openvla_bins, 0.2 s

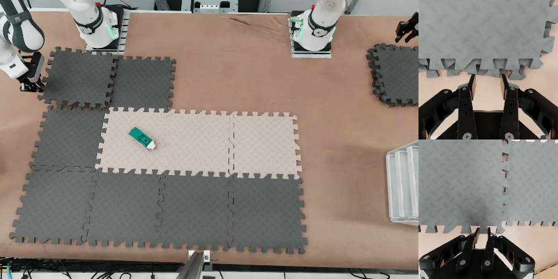R -743 -228 1102, -1 35 94, -3 94 -35, 26. L 896 -464 1164, 1 39 92, -100 -4 3, 42. Camera 1041, -1 -32 -95

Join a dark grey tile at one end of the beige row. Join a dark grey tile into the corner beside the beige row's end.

127 130 130 127 128 129 1 128 128 128 128 128 128 121
